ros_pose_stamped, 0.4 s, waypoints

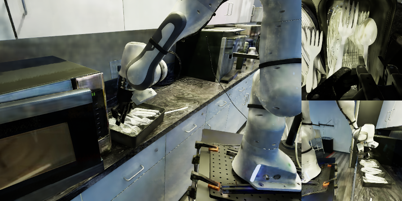R 550 -6 100, 24 7 -97, 22 97 13, 25. Camera 224 615 513, 26 -87 -41, -96 -28 -1
pose: {position: {x: 0.5502, y: -0.0063, z: 0.0999}, orientation: {x: 0.120, y: 0.985, z: 0.050, w: 0.116}}
gripper: {position: 0.0254}

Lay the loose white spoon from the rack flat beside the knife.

pose: {position: {x: 0.5664, y: -0.0128, z: 0.0764}, orientation: {x: 0.125, y: 0.985, z: 0.021, w: 0.117}}
gripper: {position: 0.0259}
